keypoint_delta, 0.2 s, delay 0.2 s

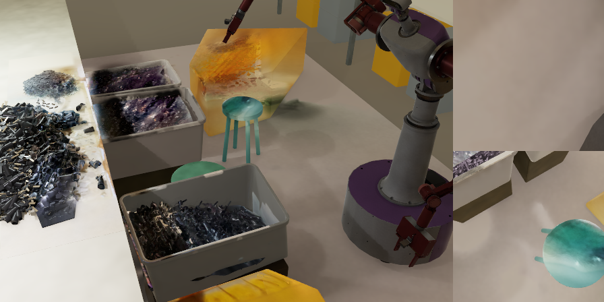R 4 936 2450, -45 88 16, 20 -7 98, 92. L 769 1543 1449, -23 97 -8, -37 -1 93, 92. Base. Camera 1077, 0 56 83, 100 0 0

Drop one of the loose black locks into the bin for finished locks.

R500500500 L500500500500500500500500500 B519494516
